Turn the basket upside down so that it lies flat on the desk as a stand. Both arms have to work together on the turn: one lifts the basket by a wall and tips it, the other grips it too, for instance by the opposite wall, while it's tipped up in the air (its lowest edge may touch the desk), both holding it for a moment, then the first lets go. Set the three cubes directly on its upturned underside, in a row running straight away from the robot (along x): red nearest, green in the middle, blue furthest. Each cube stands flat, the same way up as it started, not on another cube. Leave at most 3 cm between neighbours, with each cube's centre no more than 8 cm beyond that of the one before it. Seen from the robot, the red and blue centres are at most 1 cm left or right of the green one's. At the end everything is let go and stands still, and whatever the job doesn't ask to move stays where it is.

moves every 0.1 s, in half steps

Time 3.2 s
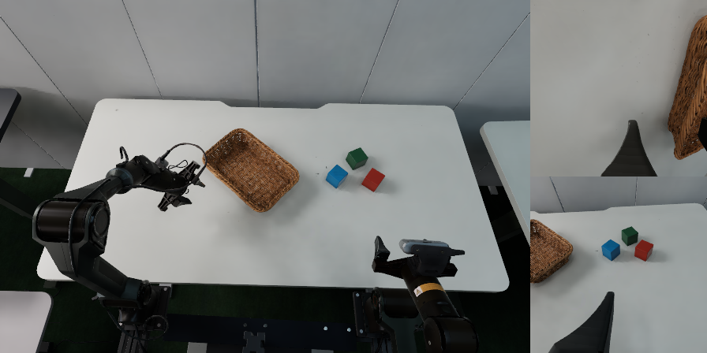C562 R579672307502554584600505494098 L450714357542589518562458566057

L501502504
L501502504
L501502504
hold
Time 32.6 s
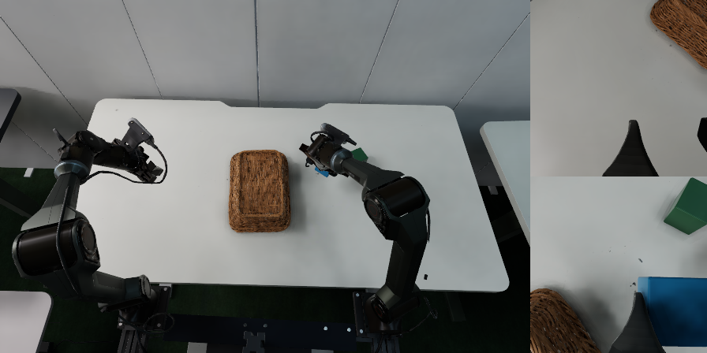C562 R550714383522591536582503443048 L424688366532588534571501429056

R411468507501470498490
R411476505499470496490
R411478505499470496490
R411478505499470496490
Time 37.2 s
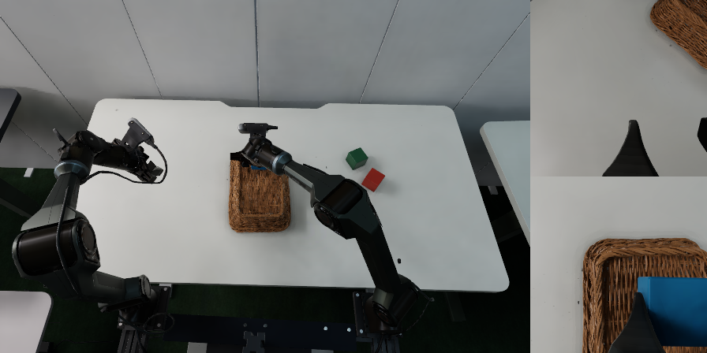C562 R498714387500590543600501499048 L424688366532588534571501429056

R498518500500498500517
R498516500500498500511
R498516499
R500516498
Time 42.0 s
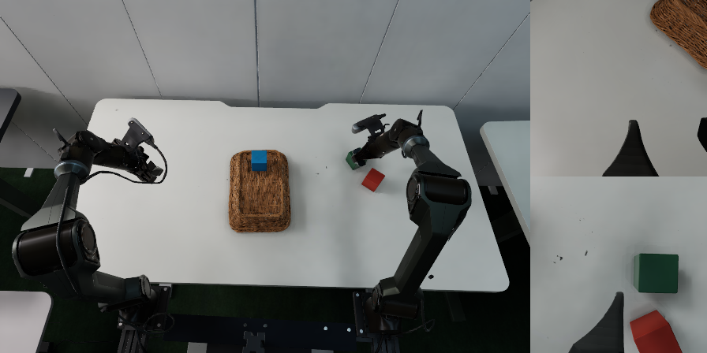C562 R584716393486594532590499545081 L424688366532588534571501429056

hold
hold
R498520509
R497542515
R495560524
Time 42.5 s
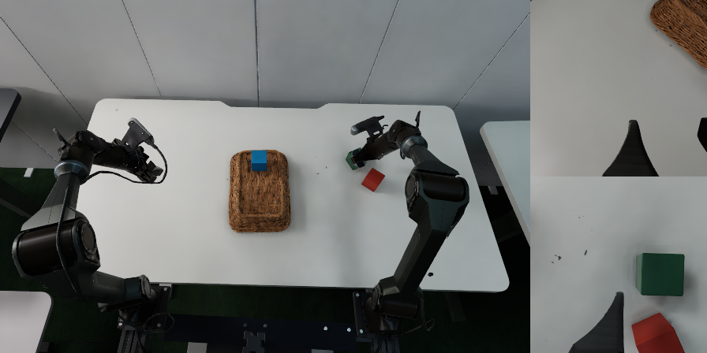C562 R584719393485594530589500545081 L424688366532588534571501429056

R497566530502502500500
R497558532
R495550530
R494538526506500499500
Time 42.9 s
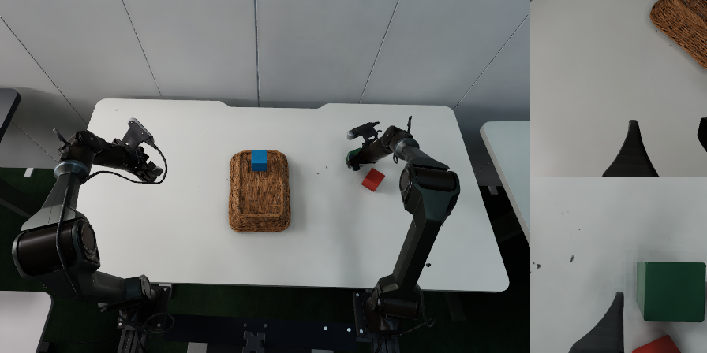C562 R584731396485595529590501543081 L424688366532588534571501429056

R494530524506500499500
R494514518
R495504514
R495498512506500499460
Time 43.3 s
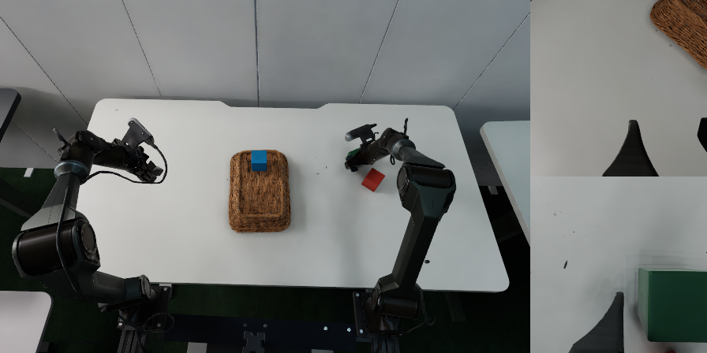C562 R583734398485594529590501543074 L424688366532588534571501429056

R497496511506500499460
R496496509506500499467
R496496509503500497486
R498498507504500499486
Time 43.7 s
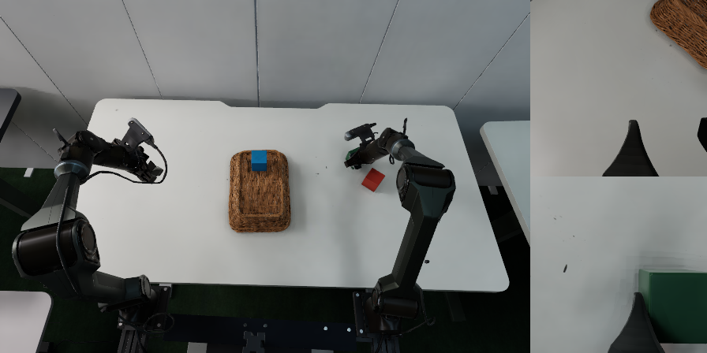C562 R583734399485594530590500543049 L424688366532588534571501429056

R499498504502500500486
R502468501
R502438500
R497396497
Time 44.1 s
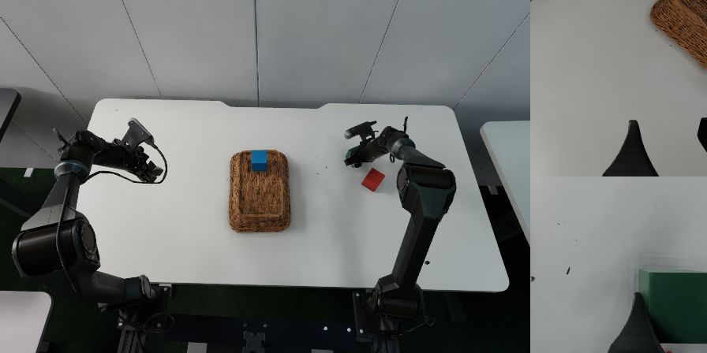C562 R583730399485594532590500543049 L424688366532588534571501429056

R495364497
R476370487500504500490
R460388479498506500490
R439424469496508501490
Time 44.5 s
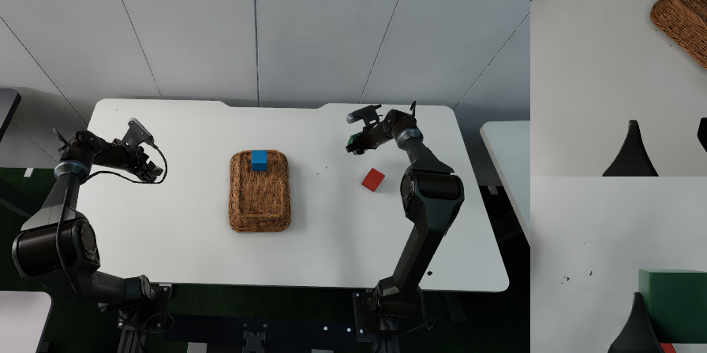C562 R578710399485593533591500541049 L424688366532588534571501429056

R430448466496510501490
R426468465496512501490
R425482461496514501490
R423488463498514500490
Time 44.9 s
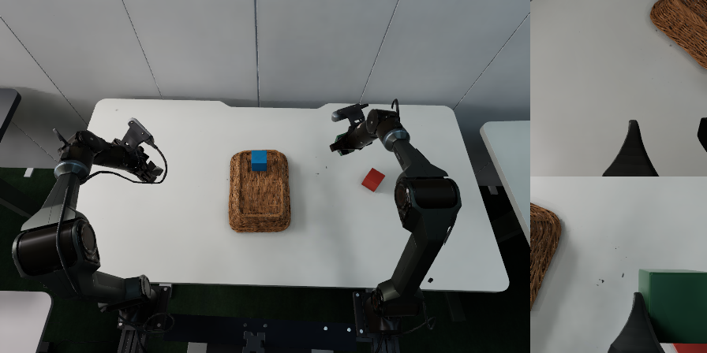C562 R565705393486594532593501536049 L424688366532588534571501429056

R425488469500514500490
R425486473502514500490
R425486473502516500490
R425486473502516500490
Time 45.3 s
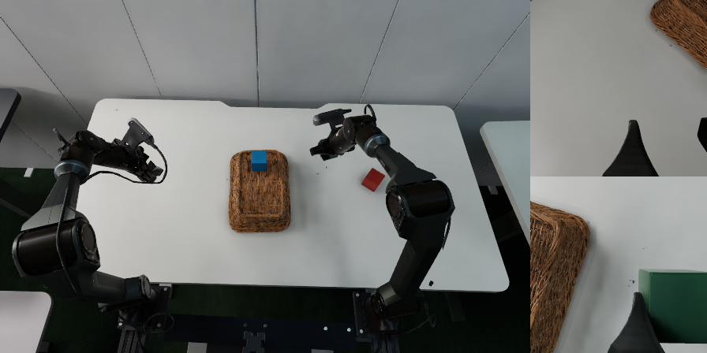C562 R551705388489594532595501530049 L424688366532588534571501429056

R427486472502516500490
R427486472502514500490
R427486472502514500490
R427486470502514500490
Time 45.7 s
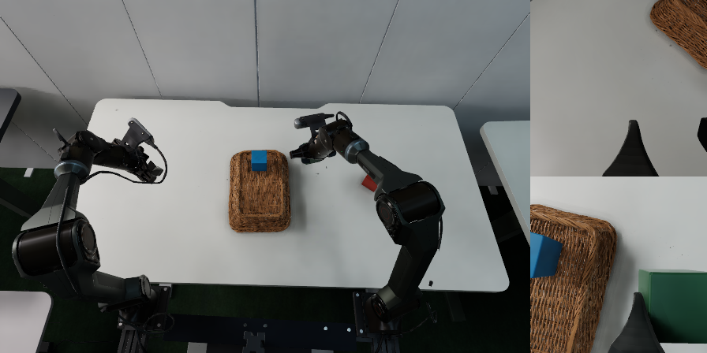C562 R537704384491594534597501523049 L424688366532588534571501429056

R429486470500516500490
R429486470500516500490
R429486472500516500490
R429492472498514499490
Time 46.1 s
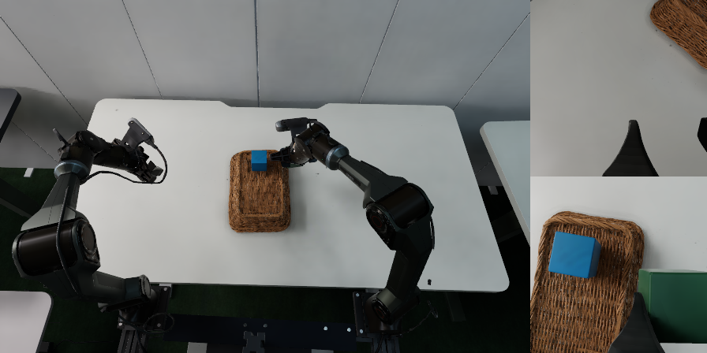C562 R523701379492593535599503516049 L424688366532588534571501429056

R429494472497514497490
R429494472497516497490
R431494471499516496490
R431494471500516498490
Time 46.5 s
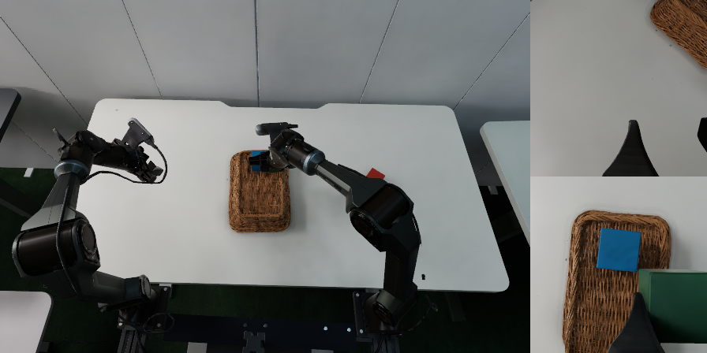C562 R511701375493593535599503510049 L424688366532588534571501429056

R433496471500516498490
R443510477499514496490
R454522480499512494490
R477520489499510494490
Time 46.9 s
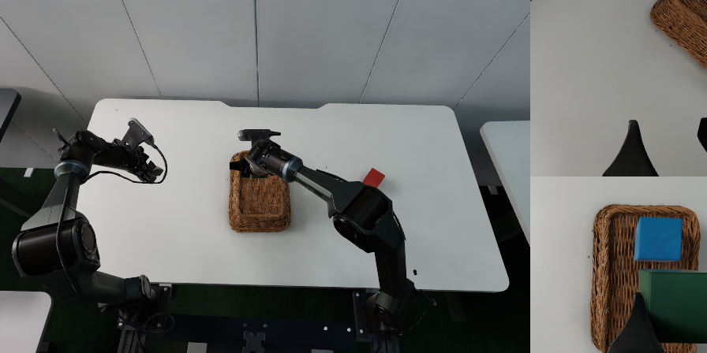C562 R498702371495593535600504504049 L424688366532588534571501429056

R495526495499508494490
R504528501501506494490
R507530502501504494490
R507522502
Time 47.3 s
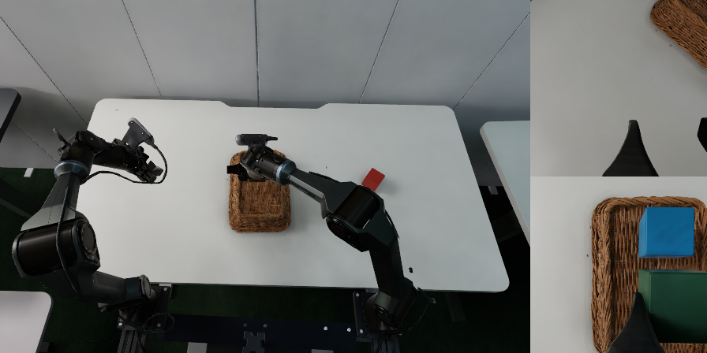C562 R497707370498594534600502500049 L424688366532588534571501429056

R507520502
R507518502
R507520502
R507522502
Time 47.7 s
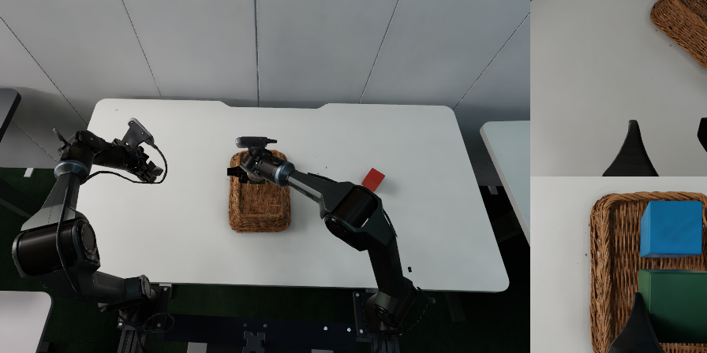C562 R497710370498594534600502500049 L424688366532588534571501429056

R507522502
R507520502
R507514502
R507508502
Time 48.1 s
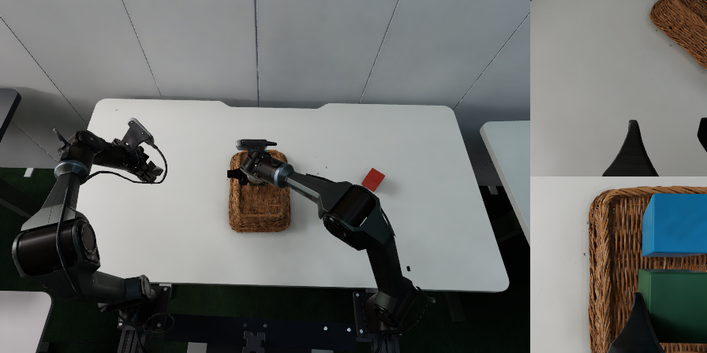C562 R496713370498594534600502500049 L424688366532588534571501429056

R507504502
R509504502
R509504502
R507502502
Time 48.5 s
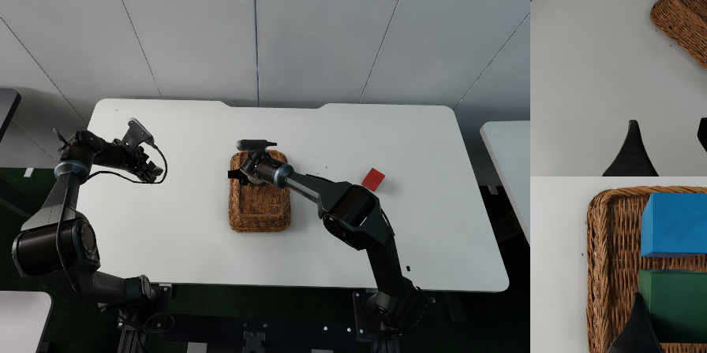C562 R497713370499594535600501500049 L424688366532588534571501429056

R504500501
hold
hold
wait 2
R504506499
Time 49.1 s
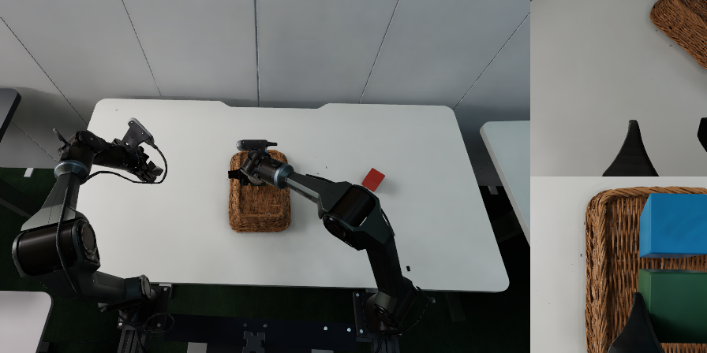C562 R497713370499594535600501500049 L424688366532588534571501429056

R505512497
R507516494
R507516496
R504508499
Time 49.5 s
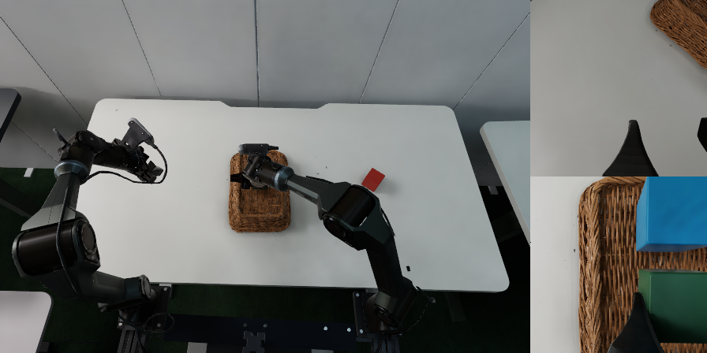C562 R499717368500594534600500500049 L424688366532588534571501429056

hold
R500494502
R500494502
R500500502
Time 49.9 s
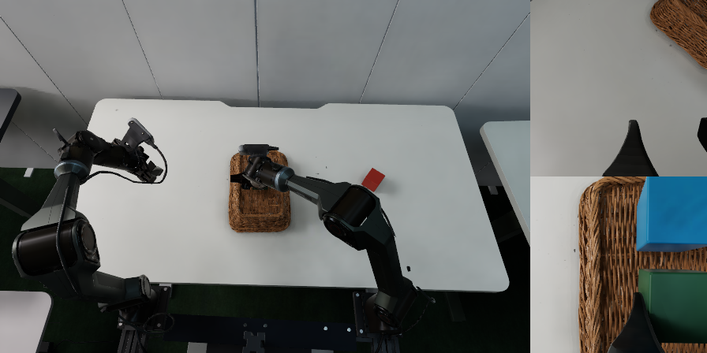C562 R499717368500594534600500500049 L424688366532588534571501429056

R500504502
R500502502500500500516
R500502502500500500517
R500502502500500500511
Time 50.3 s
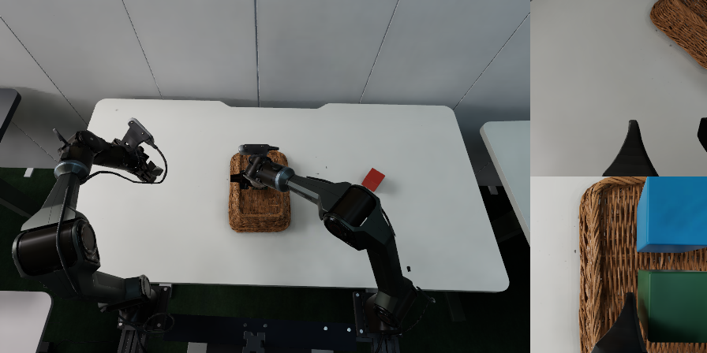C562 R499717369499594535600501500063 L424688366532588534571501429056

hold
hold
hold
R502472500500500500511
R501438498500500500511
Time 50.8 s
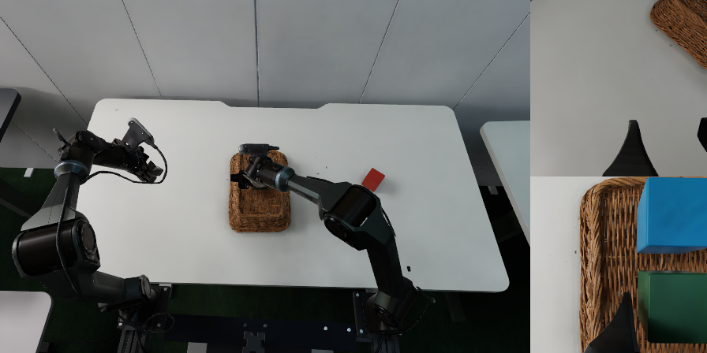C562 R499716369499594535600501500071 L424688366532588534571501429056

R522420499498504500513
R543416498496508499509
R565448497496512499505
R582480499496516499500
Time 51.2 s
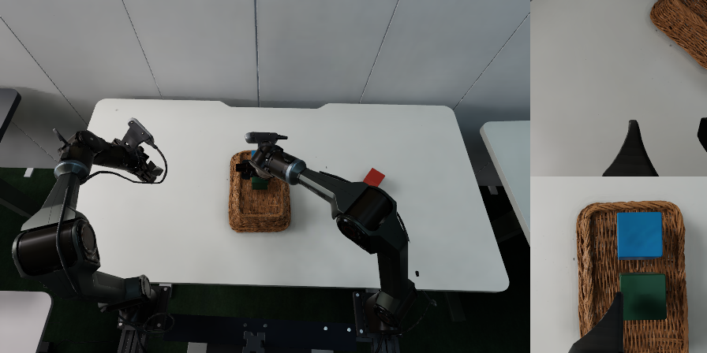C562 R505704370500593535600501496082 L424688366532588534571501429056

R590504497494518499500
R588512499494518501500
R583512503497518503500
R581510503497518503500
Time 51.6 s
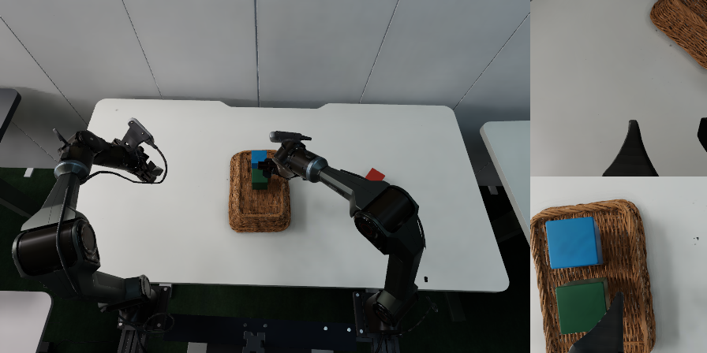C562 R519706370504594533599500488082 L424688366532588534571501429056

R581510503497518503500
R581510503497518503500
R581508503499518504500
R581510501499518504500
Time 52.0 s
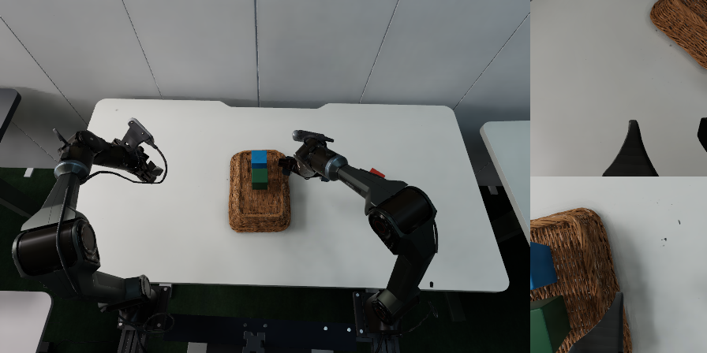C562 R534708371508595531597500477082 L424688366532588534571501429056

R581510501499518504500
R579510503497516503500
R579510503497516503500
R581510503497516503500
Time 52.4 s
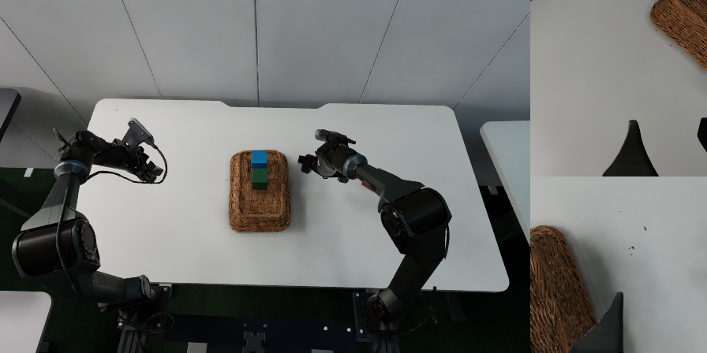C562 R550710372510595529594500465082 L424688366532588534571501429056

R581512501497516503500
R581512501499516502500
R581510501499514502500
R579510503499514502500
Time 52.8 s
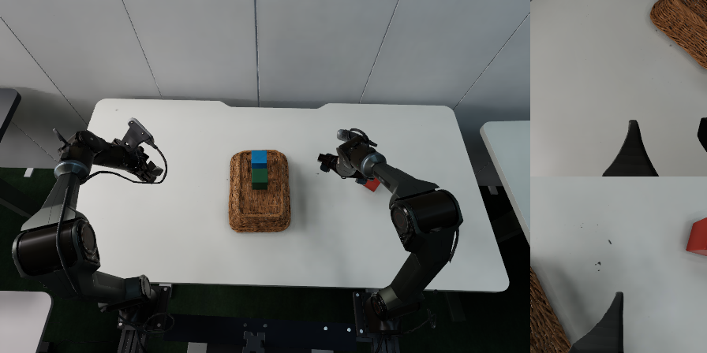C562 R563712373513596527590500457082 L424688366532588534571501429056

R579510503497516503500
R577510504497516505500
R552510502499510504500
R543510500499508502500
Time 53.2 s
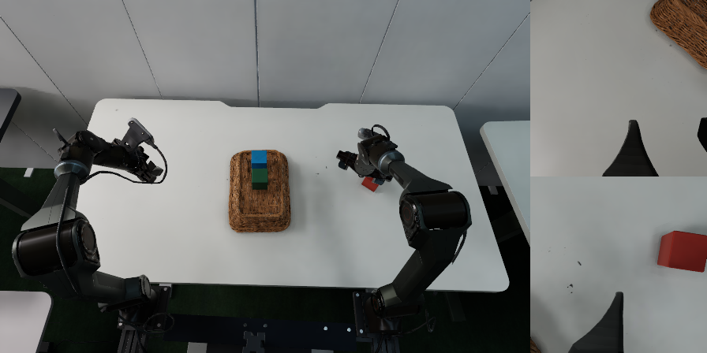C562 R578713374514596525586501449082 L424688366532588534571501429056

R537512501499508502500
R537512499497508503500
R533512500497506503500
R525512500497504503500
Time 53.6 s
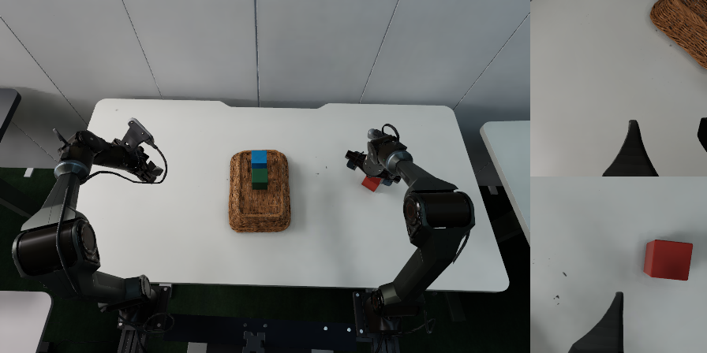C562 R584714373515596523584500445082 L424688366532588534571501429056

R519510504499504502500
R515508504
R514506505499504502500
R512504505
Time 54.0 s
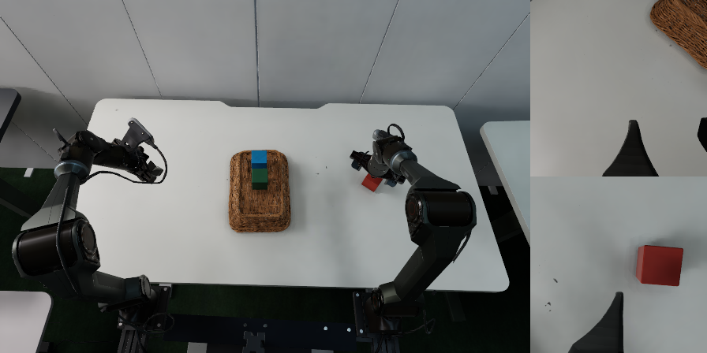C562 R587715373515596523582500443082 L424688366532588534571501429056

R514504505
R512506505499504502500
R505506505
R499504504
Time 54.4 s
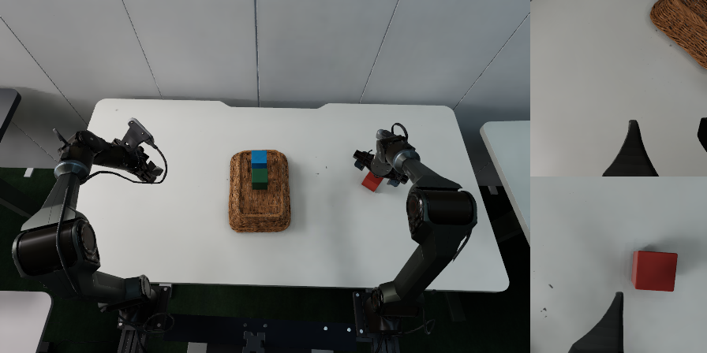C562 R590715374516596522582500442082 L424688366532588534571501429056

R497502503
R497502503
R497502503
R497502503
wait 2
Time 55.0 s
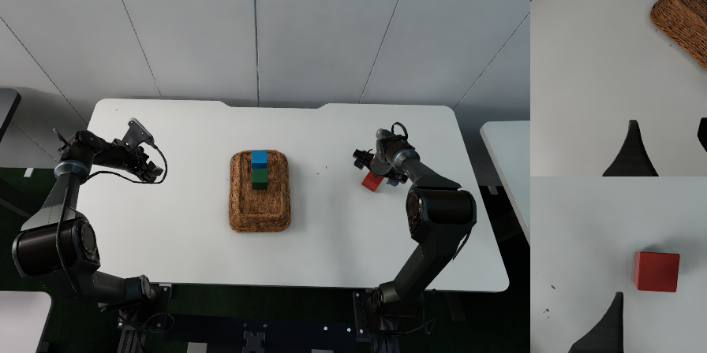C562 R589715374515596522581501442082 L424688366532588534571501429056

hold
hold
hold
R507522502
R512544507500502498500
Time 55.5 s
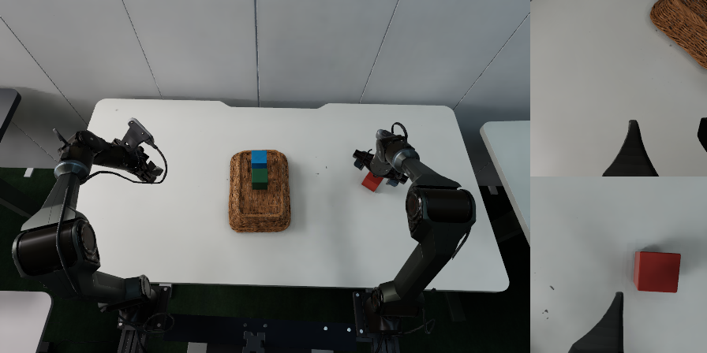C562 R589716374515597522581501441082 L424688366532588534571501429056

R515562513500504500500
R519568518502506500500
R518564516502506500500
R516558515
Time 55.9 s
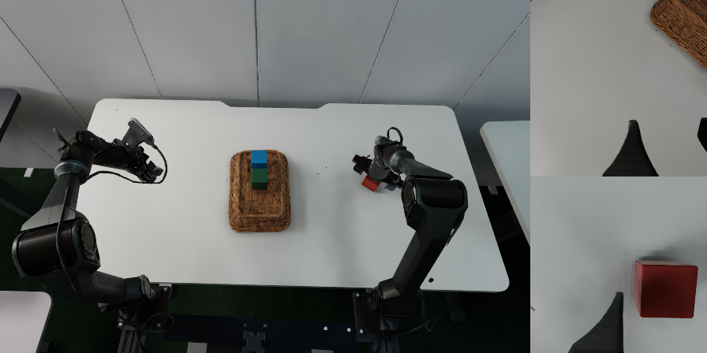C562 R592728376515597519579500439082 L424688366532588534571501429056

R512544514
R510534514
R505518511
R502508510
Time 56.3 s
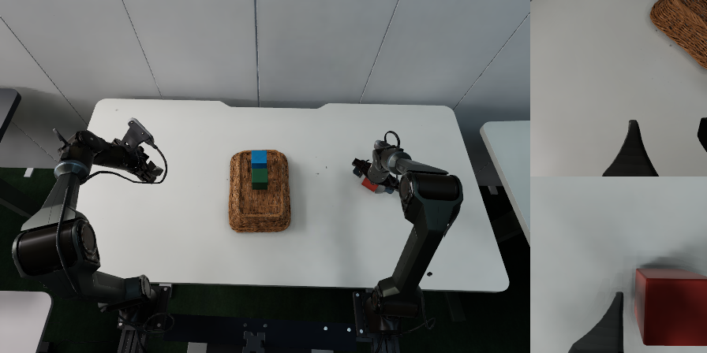C562 R593734377515597519579500438082 L424688366532588534571501429056

R502500508506500499460
R502498508504500499460
R501498506504500499467
R501498504504500499486
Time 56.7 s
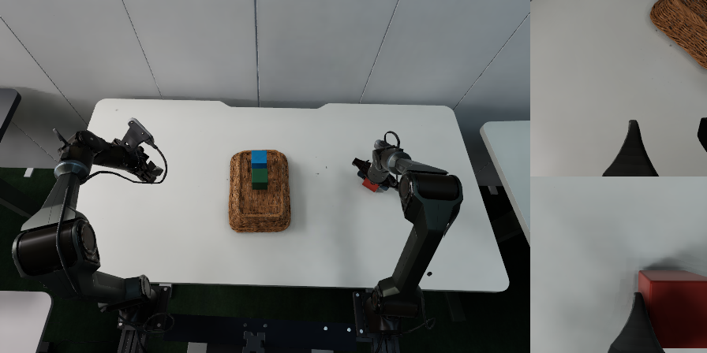C562 R593734377515597520578500438049 L424688366532588534571501429056

R501498504502500500486
R500500502502500500486
R500470500
R500440498
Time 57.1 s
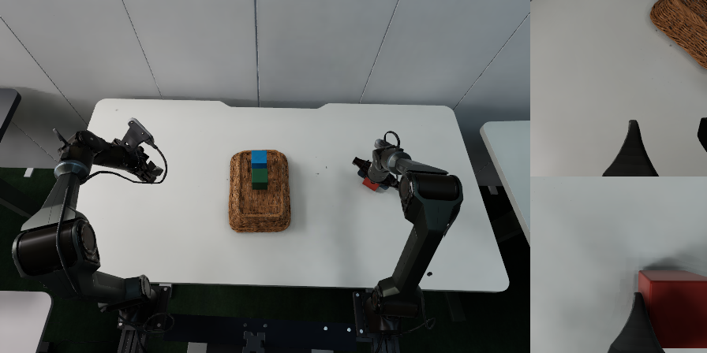C562 R594733378516597521578501438049 L424688366532588534571501429056

R497398497
R493366496
R473372490500494500490
R451388485498490500490
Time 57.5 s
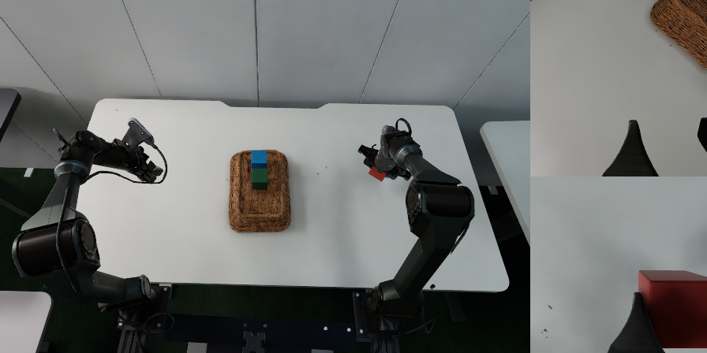C562 R594716378517596522578501438049 L424688366532588534571501429056

R429424478499484502490
R418446477499484502490
R411466474499482502490
R410480468497484503490
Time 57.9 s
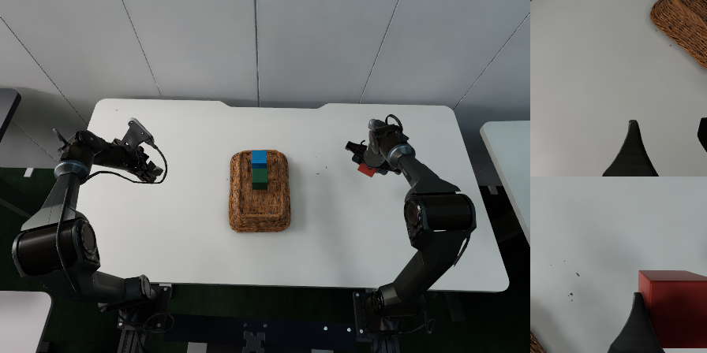C562 R580706376514596524585501447049 L424688366532588534571501429056

R411488466496484501490
R414490467496484501490
R414490467498484500490
R416488469498484500490
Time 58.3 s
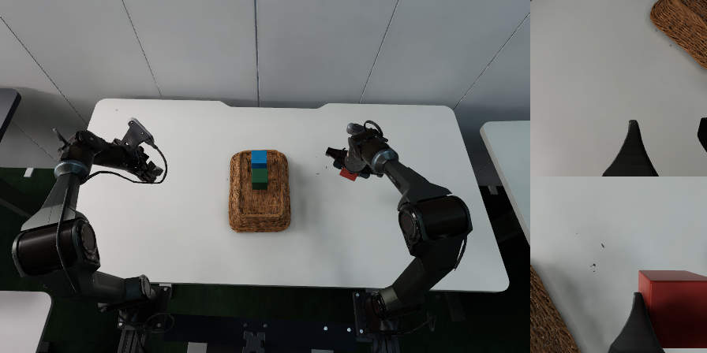C562 R565705372510596525589502455049 L424688366532588534571501429056

R416488469498484500490
R418488468498484499490
R418488468500484498490
R418488468500484498490
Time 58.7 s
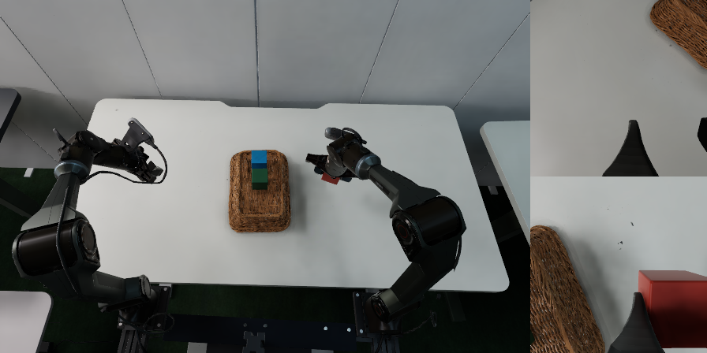C562 R553704369508596526593502463049 L424688366532588534571501429056

R419486470500484500490
R419486470498484500490
R417486473500484498490
R416488475500484498490
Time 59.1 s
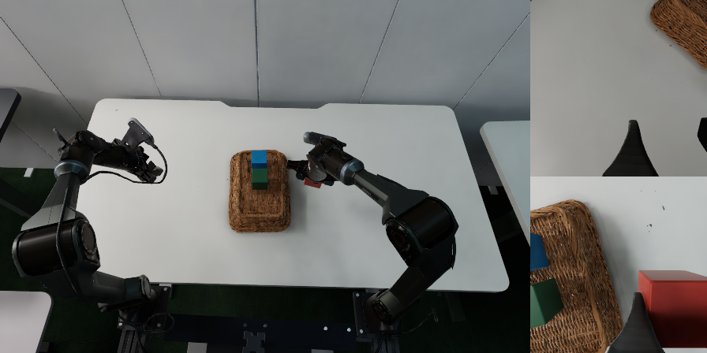C562 R537702364504596528596503474049 L424688366532588534571501429056

R417490473498484499490
R417492473498482499490
R417492473498482499490
R417492473498484499490
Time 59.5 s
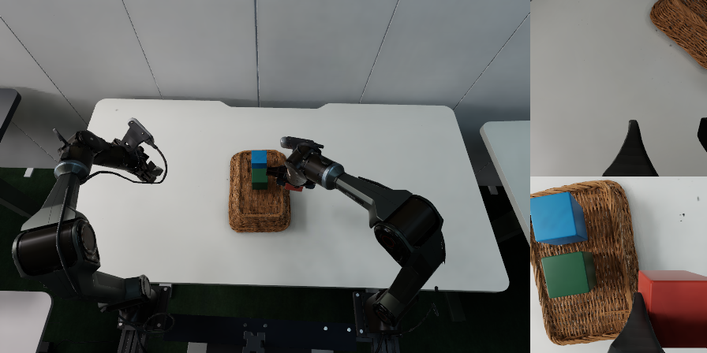C562 R524702361501596528598503483049 L424688366532588534571501429056

R417492473498484499490
R417492473500484498490
R417492471500484498490
R417492471498484499490
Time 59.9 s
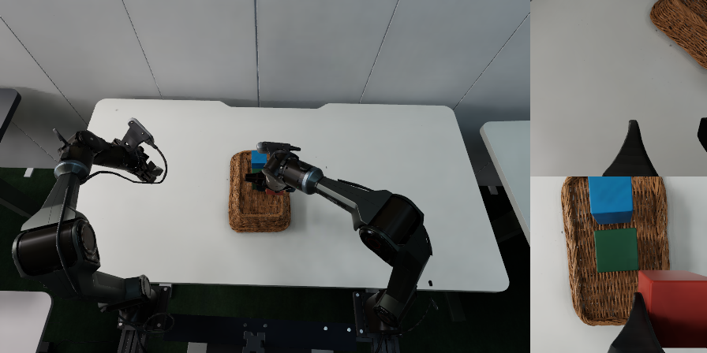C562 R508701357498596528600504494049 L424688366532588534571501429056

R428506474497486497490
R441520477497488497490
R465520482497492497490
R481526490
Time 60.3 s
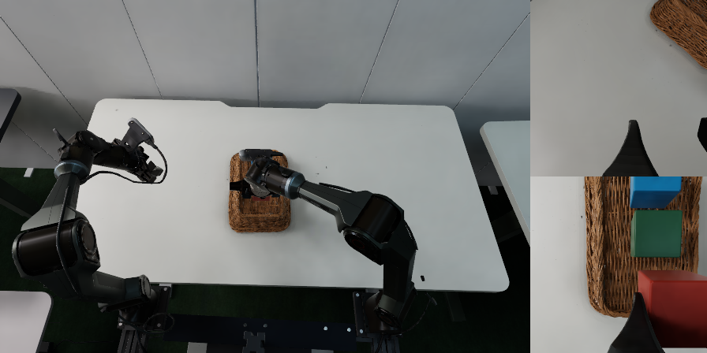C562 R500704353498596527600502500049 L424688366532588534571501429056

R490526494
R491528498
R493520496
R495520495
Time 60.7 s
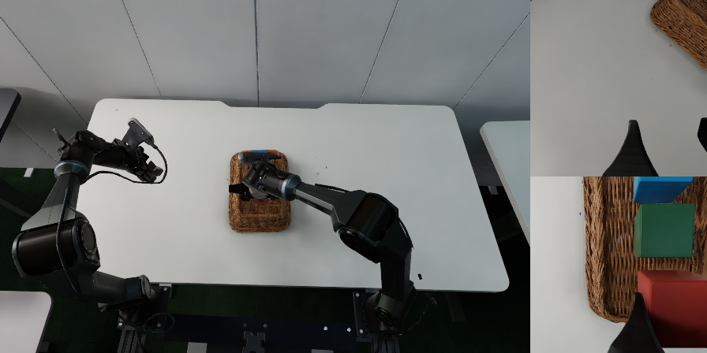C562 R499708354498596527600502500049 L424688366532588534571501429056

R497518495
R497518497
R497520497500498498490
R497518497
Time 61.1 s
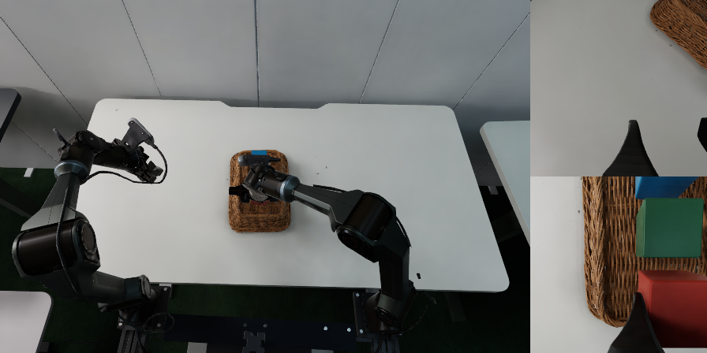C562 R499711354498596527600502500049 L424688366532588534571501429056

R499518496
R499514496
R499508496
R499504496
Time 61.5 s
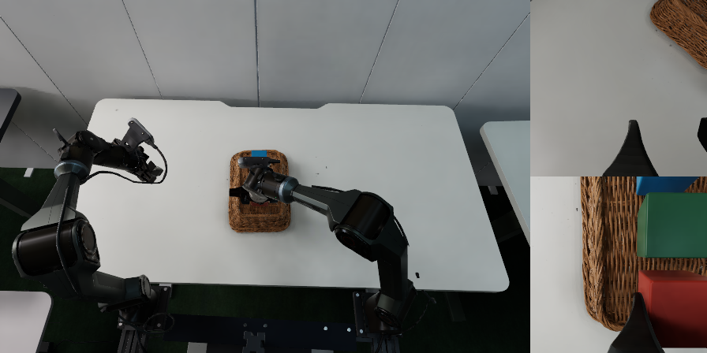C562 R499713353499596527600502500049 L424688366532588534571501429056

R499502496
R499502496
R499500496
R499500496
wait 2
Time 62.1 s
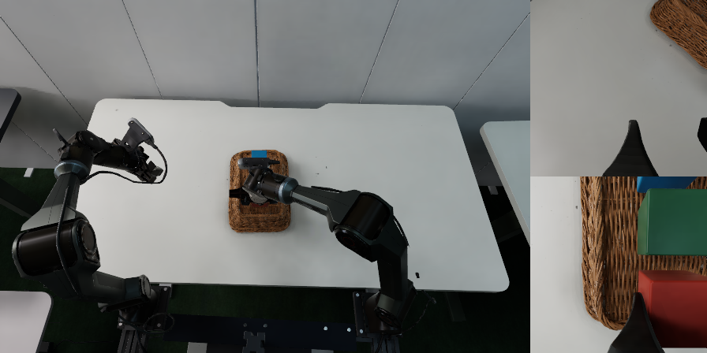C562 R499713353499596526600501500049 L424688366532588534571501429056

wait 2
R498504500
R498510500
R498516500
R500520500
R500516500
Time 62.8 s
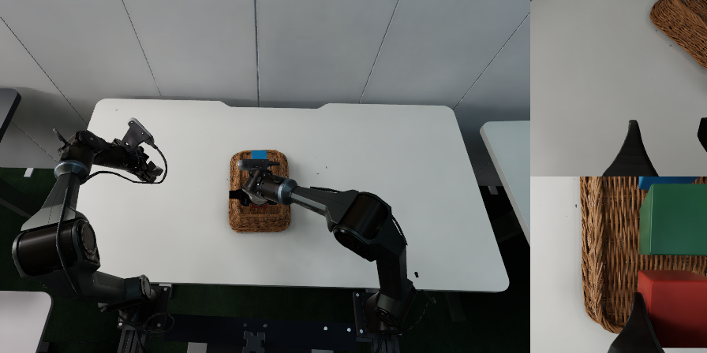C562 R499715353499596527600501500049 L424688366532588534571501429056

R500510500
R500504502500500498516
R500502502500500498516
R500502500500500498511
